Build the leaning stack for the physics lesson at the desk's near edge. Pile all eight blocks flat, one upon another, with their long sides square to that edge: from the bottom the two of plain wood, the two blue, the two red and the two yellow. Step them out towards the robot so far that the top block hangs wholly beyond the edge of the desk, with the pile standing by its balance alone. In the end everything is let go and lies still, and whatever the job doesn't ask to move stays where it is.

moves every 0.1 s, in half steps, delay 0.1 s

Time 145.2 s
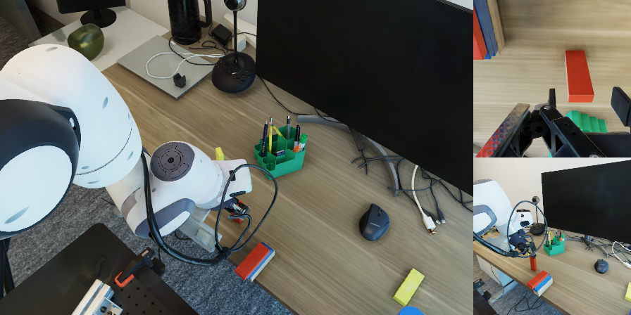C551 R497699374526590534420500560061e444557303

hold
R504510506
R507520511502502501500
R510544516
R512568521
R514578521
R513582523
R513572523
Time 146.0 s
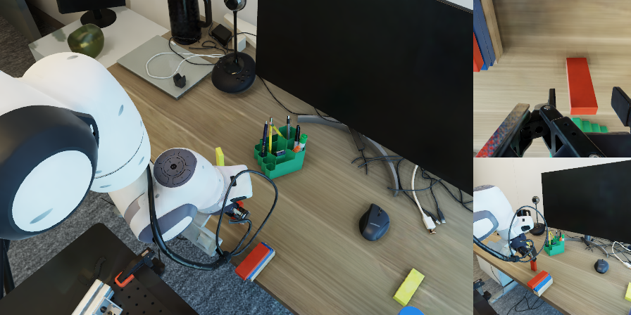C551 R497707374525591534421500561061e447561306

R511560523
R512546521
R510536520
R511528518
R509522518
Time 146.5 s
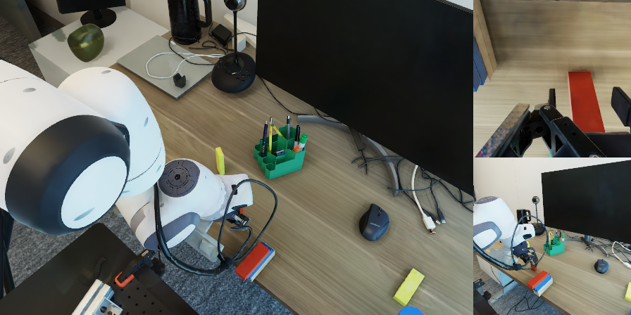C551 R498712374526591534421500561061e451565309

R509518518
R507516517
R508516515
R508516515
R506516513503502499460
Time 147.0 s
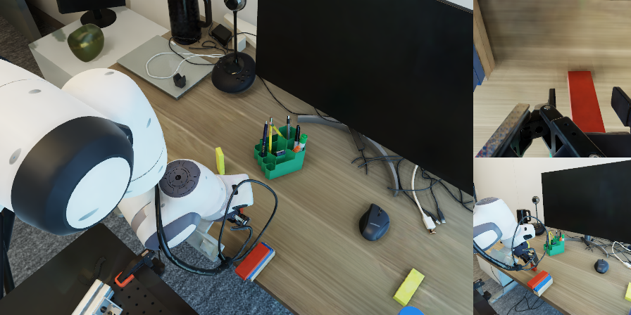C551 R498712375526590534421500561061e452566309

R506514508503502499460
R504508506500502500460
R501502503500502500466
R502498501500502500476
R499496497500502500483
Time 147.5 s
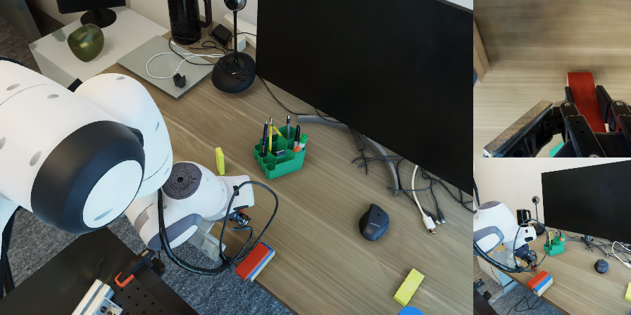C551 R499715377526590535421499562029e453568311

R499496496500500500483
R497496495500500500483
R497496495
R497496497
R497496495
R497496495
R497496497
R497496497
R497496497
R499496497
R499482496
R501466498
R501454492489500507490
R500448487481500513490
R499446478470500522490
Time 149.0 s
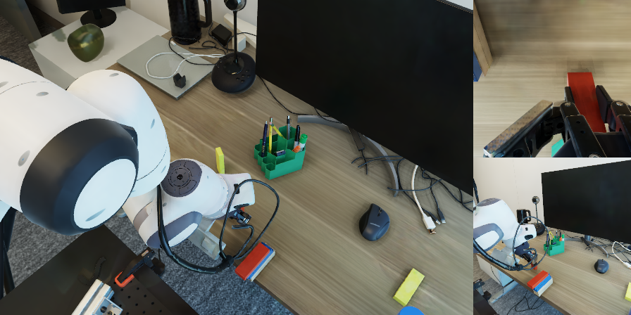C551 R500711375525591532422499563029e449565309

R499442478466498527490
R499444477460498531490
R503448472457500534490
R509456465455502536490
R515462461450502536490
